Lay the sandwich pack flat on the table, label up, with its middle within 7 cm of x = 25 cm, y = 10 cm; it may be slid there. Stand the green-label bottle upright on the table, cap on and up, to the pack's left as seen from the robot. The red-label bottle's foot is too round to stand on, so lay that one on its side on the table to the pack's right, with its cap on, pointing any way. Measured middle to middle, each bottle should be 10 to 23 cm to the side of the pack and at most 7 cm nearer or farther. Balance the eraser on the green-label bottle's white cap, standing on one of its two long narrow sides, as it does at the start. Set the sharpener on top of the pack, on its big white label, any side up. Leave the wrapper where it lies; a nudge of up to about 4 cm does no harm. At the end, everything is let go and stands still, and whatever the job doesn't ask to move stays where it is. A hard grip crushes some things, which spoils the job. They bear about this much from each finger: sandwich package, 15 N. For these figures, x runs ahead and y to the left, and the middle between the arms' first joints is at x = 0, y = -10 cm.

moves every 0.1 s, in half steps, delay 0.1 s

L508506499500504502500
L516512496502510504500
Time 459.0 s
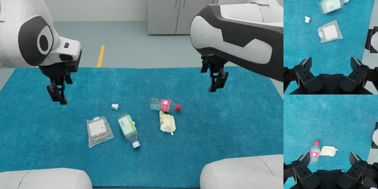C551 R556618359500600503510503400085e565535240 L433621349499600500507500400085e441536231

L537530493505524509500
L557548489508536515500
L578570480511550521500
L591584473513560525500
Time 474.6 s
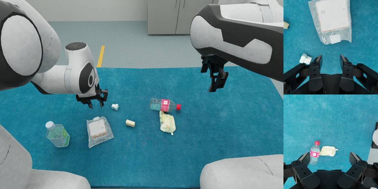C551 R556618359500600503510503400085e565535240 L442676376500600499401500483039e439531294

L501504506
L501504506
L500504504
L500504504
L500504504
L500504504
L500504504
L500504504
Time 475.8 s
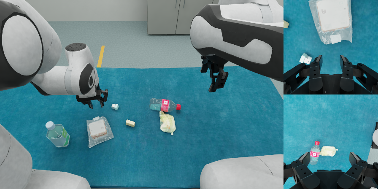C551 R556618359500600503510503400085e565535240 L442676376500600499402500482039e439531295

L500500504
hold
hold
hold
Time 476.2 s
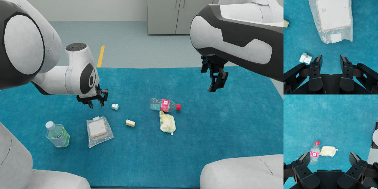C551 R556618359500600503510503400085e565535240 L442676377500600500402500482039e440532295

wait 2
L500508498
L500516498
L502534500
L502550500
L502564500
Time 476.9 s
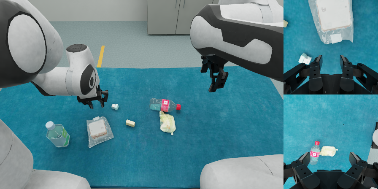C551 R556618359500600503510503400085e565535240 L442679377500600499402500482039e440533298

L502572500
L502564498
L504554498
L505534491
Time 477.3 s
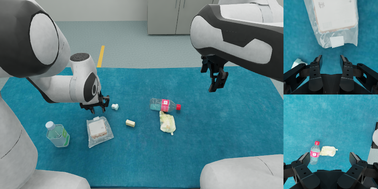C551 R556618359500600503510503400085e565535240 L442689376500600499402500481039e441536305

L508518483
L510506469
L513500454
L514498436
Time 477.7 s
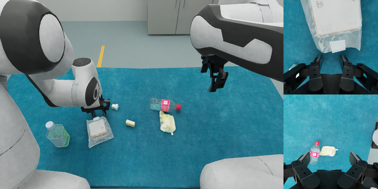C551 R556618359500600503510503400085e565535240 L443692374500600499402499482039e441537307

L514494420
L517494409
L517494407
L514494420
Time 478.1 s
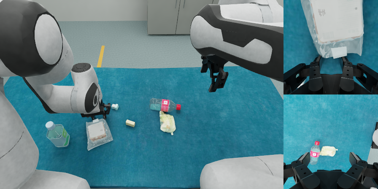C551 R556618359500600503510503400085e565535240 L444692368500600500402500483039e441536305

L512494434
L510494452
L510494465
L509494473
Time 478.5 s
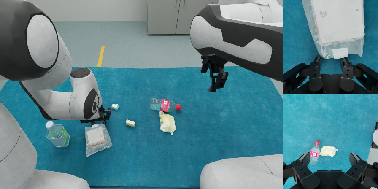C551 R556618359500600503510503400085e565535240 L444692361500600499401500483039e441534302

L507494477
L508494479
L508494479
L508494481
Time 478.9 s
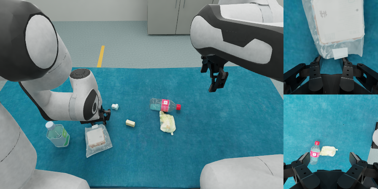C551 R556618359500600503510503400085e565535240 L445692360500600499401500483039e441534301

L505494487
L502494496
L498494504
L497496506
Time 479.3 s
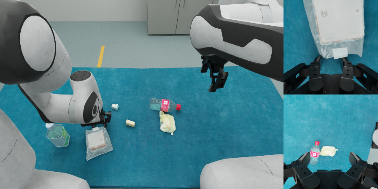C551 R556618359500600503510503400085e565535240 L446691357500600499401500483039e441533300

L497498506
L497500504
L498502502
L498502502
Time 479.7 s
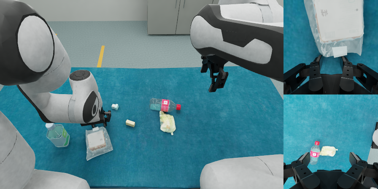C551 R556618359500600503510503400085e565535240 L445691358500600500402500482039e441533299

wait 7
R495508505 L499500508
R489516509500502500500 L498496514
R472540522500506500500 L495476529
R458562533500510500500 L494458537
R435592546498514500500 L493424545
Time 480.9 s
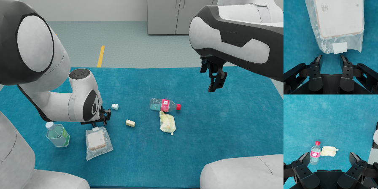C551 R555620361501600503508503400085e565533243 L445689361500600500402500482039e441532297

R420614554496518502500 L492396547498498500500
R413626561496520502500 L495388545496488498500
R411632565496520502500 L497392539494478499500
R411634567494520503500 L506424532491462495505
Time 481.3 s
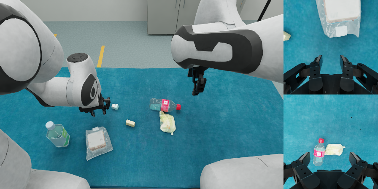C551 R546633368501600503502503400085e563530255 L445678368501600500402501479039e440530292

R410632567495520505500 L514456529489448493505
R414632569495520505500 L521484526487438490506
R416634569497520504500 L525498527483434490500
R429626561496518502500 L528506531482432488500
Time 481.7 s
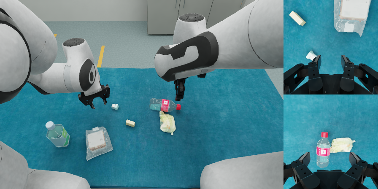C551 R533654376501600502492502400085e559527279 L447669374506600498413504451047e440529288

R442618553496514502500 L533510536482432488500
R459592541498510500500 L535512538482432488500
R470568534500506500500 L537510538482432488500
R479540525 L539516540482432488505
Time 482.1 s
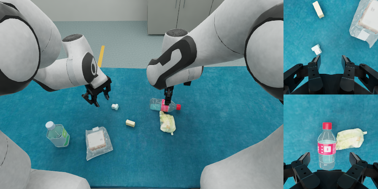C551 R527668381500600500486500401085e556530296 L451670379514599495435505424047e440531293

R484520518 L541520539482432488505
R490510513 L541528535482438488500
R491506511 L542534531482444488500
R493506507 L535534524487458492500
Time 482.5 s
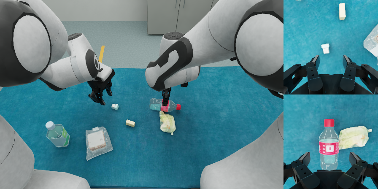C551 R525670383500600501486501401085e556531300 L455673383522597495463503407052e441533299

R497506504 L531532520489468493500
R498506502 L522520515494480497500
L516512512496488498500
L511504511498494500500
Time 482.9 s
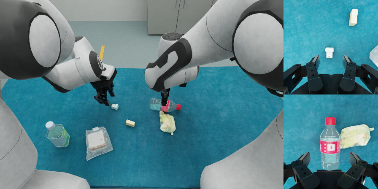C551 R525671383500600501485501401085e555531301 L458677385525597493475500403052e442535304

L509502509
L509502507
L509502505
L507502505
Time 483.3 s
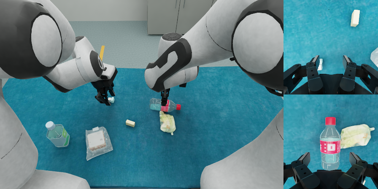C551 R524671383500600501485501401085e555532302 L459676385525597493476500403052e442535304

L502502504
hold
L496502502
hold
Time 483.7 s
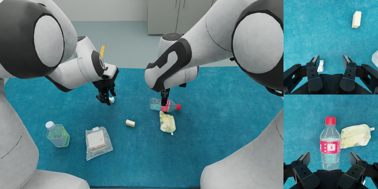C551 R524671383500600501485501401085e555532302 L459677386525597493476499403052e442536305

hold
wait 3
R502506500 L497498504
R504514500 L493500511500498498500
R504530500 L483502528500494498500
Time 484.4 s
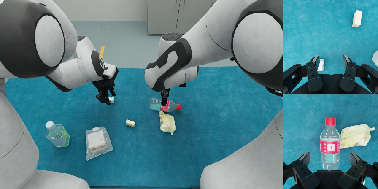C551 R525671383500600501486501401085e555532302 L459677387525597494477500403052e442536306

R506548497 L475506541500492498500
R506566497 L472514548500492500500
R505576495 L472522550498492500500
R505574495 L483532538498494498500
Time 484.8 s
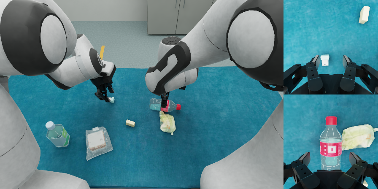C551 R525678384500600501486501401085e555534307 L455678393525597496481501402052e442538309

R504566498 L491540529496494498500
R502550498 L500546516
R500536500 L505550509
R498522502 L509546507
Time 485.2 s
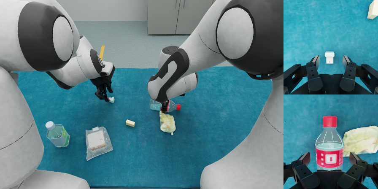C551 R526686383500600501486501401085e554537313 L455684395525597494483499401052e443541314

R497512504 L511540505
R497508504 L509528507
R498506504 L507518507
R498508504500500500460 L503510508
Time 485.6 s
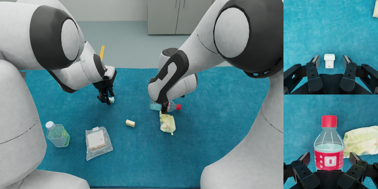C551 R525687383500600501486501401085e554537314 L456689395525597494484497401052e443544318

R498508504500500500460 L503504506
R498508502500500500460 L501502506
R498508502500500500460 L503502506
R498508502500500500460 L503502506504504498460
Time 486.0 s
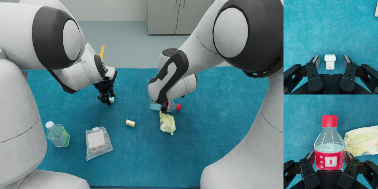C551 R525687383500600501486501401059e554538315 L456689395525597494485498401052e443545319

R500508502500500500460 L502504504504504498460
R500500502500500500460 L500504504504504498460
R500492502500500500460 L498504502502502500461
R500472502 L496504500502502500470
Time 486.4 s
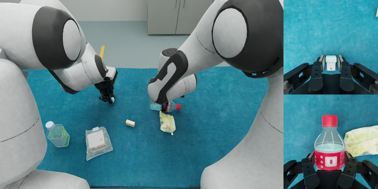C551 R525687383500600501486501401058e554537314 L457690396525597495484499401023e443545319

R500452500 L498504500502502500478
R500434498 L498496500502502500478
R501418492 L498486498500500500478
R501420488 L498464498
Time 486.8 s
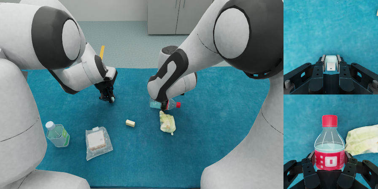C551 R525683385500600502485502401058e554536312 L457690396525597495483499401023e443544319

R500430482 L498442498
R502450480 L498420496
R503466477494498501490 L497406490
R503478475494498501490 L494414485
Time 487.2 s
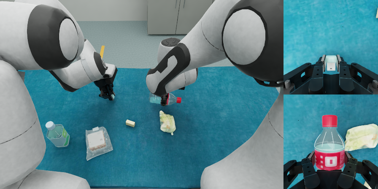C551 R525677386501600503485503401058e555534307 L457685398526596497483501402023e443543317

R503482475494498503490 L494430481
R501482478494498503490 L495454476494498503490
R501482478494498503490 L495474474494498503490
R504482479 L495486472493498505490
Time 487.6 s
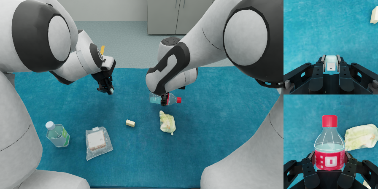C551 R525676385500600501485502401058e555533306 L457676400527596498482503402022e442539312

R504486485 L495490472493498505490
R505492489 L495490472493498505490
R503498494 L495490474494498503490
L497488478494498503490
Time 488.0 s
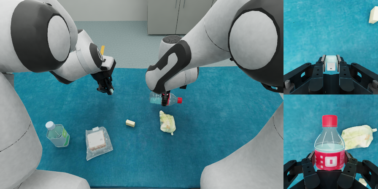C551 R525674383500600501486501401058e555532304 L456676398526596496482501402022e442539311

L498488484
R498502504 L501490490
R498502504 L502496496
R498502504
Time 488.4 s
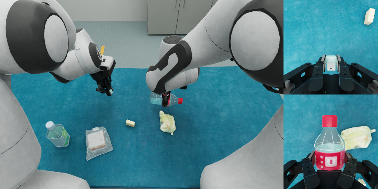C551 R526674383500600501486501401058e555532303 L456674396526597495483499401022e442538309

R498502504
R498502504 L498504502
R498502504 L498504504
R498502504 L498504504
R498502504 L500504504
R498502504 L500504504
R498502504 L500504504
R498502504 L500504504
R491502495 L499500494502504500490
R484502484 L498498482502506500490
R464502454 L492490453502516500490
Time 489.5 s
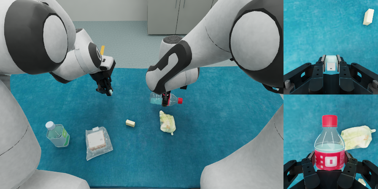C551 R525674383500600501486501401058e555532303 L456674395525597494483499401022e442537308

R447502426 L489480423502526500490
R426500392 L484470387502536500490
R415496367 L479462360502544498490
R412490354504504498490 L476462338504548498490
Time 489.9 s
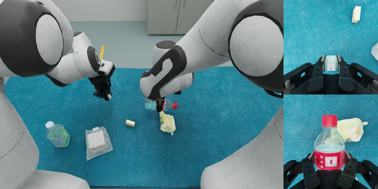C551 R515676372499600498488498401058e553531300 L455674384523597490469497405022e441534302

R415486349506504497490 L473466328504550498490
R420486353508506499490 L470474322504550498490
R424486358508506499490 L470480322504552498490
R436500375508506499490 L473488332503550496490
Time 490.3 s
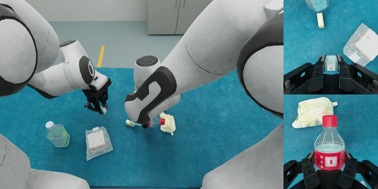C551 R499675350500600497488497401058e550529291 L451672361520597484447497415022e439529287

R446514392508504499490 L474494340505548495490
R466534423506504499490 L478504368505540495490
R482552448504504500490 L481514394506532497490
R495560474 L486522431506522497490
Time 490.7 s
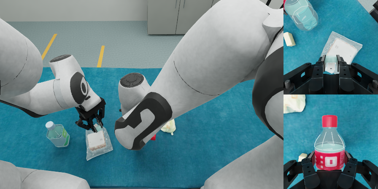C551 R491678336500600500487500401058e547529288 L449673340518596479431497428022e437527274

R500564486 L487528461508516499490
R501554492 L490526483508510499490
R502540498 L493522495506506499490
R500524500 L496516498504504498490
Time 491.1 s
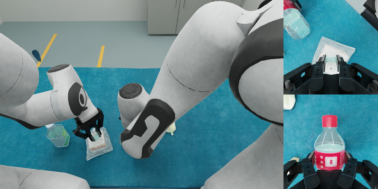C551 R491684334501600500487500401058e545531294 L448676335517596479428498431022e437527270

R498514502 L496512502
R496506502 L498510502
R496504502 L498508504
R496504500 L498508504
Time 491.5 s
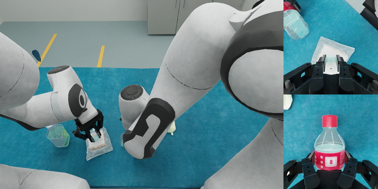C551 R491686334500600499486499401058e545532297 L447677335517596479427498431022e437527271

R498506500 L498506504
R498506498 L500506502
R498504498 L500506500
hold
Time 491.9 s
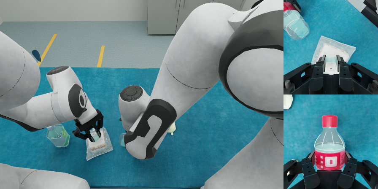C551 R491687334500600500486500401058e544532297 L447677336518596480427499432022e437527272

hold
hold
hold
hold
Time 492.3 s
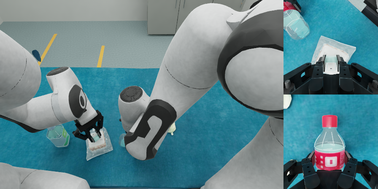C551 R491687334500600500486500401058e544532297 L447678335518596480427500432022e437527273

R500498500500500500527
R500498500500500500527
R502498500500500500527
R502498500500500500521
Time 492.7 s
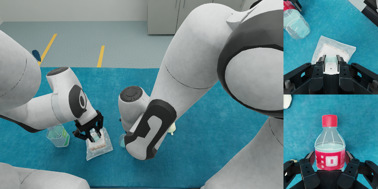C551 R491687334500600500486500401073e544532297 L447678335518596480427500432022e437527273

R502496500500500500512 L500496500502500500524
R502496500 L500496500502500500524
R502484500 L500496500500500500524
R502474500 L500494500500500500516
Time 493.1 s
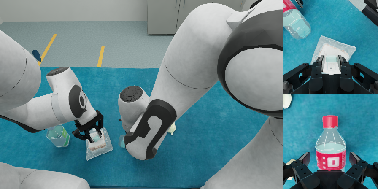C551 R491687334500600500486500401085e544532296 L447678335518596480427500432039e437527272

R504446500 L500486500500500500507
R510420501 L500476498
R537398506 L506458501500498502500
R560384511 L512442503500496504500
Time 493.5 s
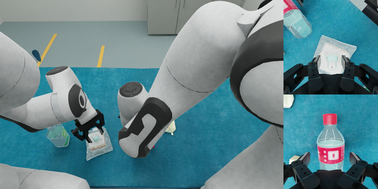C551 R490681335499600499484499401085e546530291 L447677336518597481426501432046e437527271

R597388518 L535438520503486510500
R627398521 L555440536504476514500
R654410524 L585458556506464519500
R664418522 L610476573509456523500
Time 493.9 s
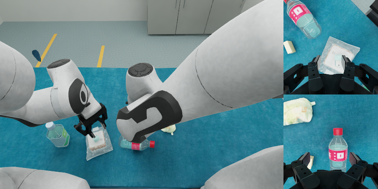C551 R503665341500600500485500401085e556528270 L454668341516598487433501426046e438527264

R666424522 L627502585509452525500
R664426520 L636524592509450525500
R649434516 L621546586507454521500
R637440514 L608562579504458518500
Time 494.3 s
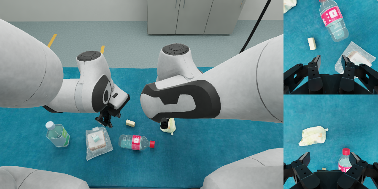C551 R526654347499600500484500401085e563529255 L472667352505600498451501413046e443527269

R603456506 L580564563501468512500
R576468499 L556562550499476506500
R547484490 L531544537498484504500
R528494484 L515530526498490502500
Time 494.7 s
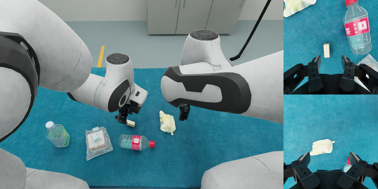C551 R538648350499600501484501401085e565532247 L481674358501600500462501408046e447529282

R518498484 L508516519498492502500
R516500484 L506508515498494502500
R514500484 L506506515
R514500484 L506506513
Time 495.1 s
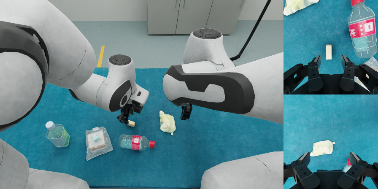C551 R539648350499600501484501401085e566532246 L481675359501600500463500407046e447529287

R512500486 L507506509
R511500491 L505506505
R505500495 L502504502
R502500500
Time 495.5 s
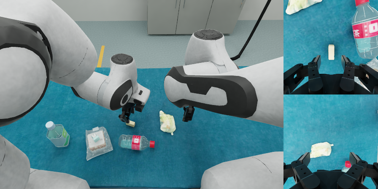C551 R541648348500600500486500401085e566533245 L482676360500600500465500406046e447530288

hold
L498498496
L500496496
L500496498
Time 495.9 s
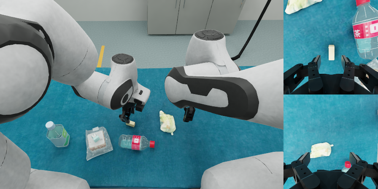C551 R541648348500600500486501401085e566533244 L482676360500600499465499406046e447530289

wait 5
L498504498
L498510498
L498526498
L498540498
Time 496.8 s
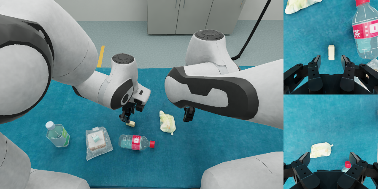C551 R541648348500600500486500401085e566533244 L482676360499600499464499407046e447530290

L498558500
L500572502
L500572504
L502568504
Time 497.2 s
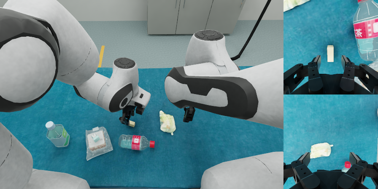C551 R541648348500600500486500401085e566533244 L481682360498600499464498407046e448532295

L506554503
L509540507
L511526509
L511518509
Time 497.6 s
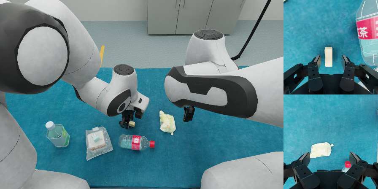C551 R540648349500600500486500401085e566533245 L481688359498600498465498407046e448534301

L509516509
L509514507
L509516507503500496460
L509516505503500496460
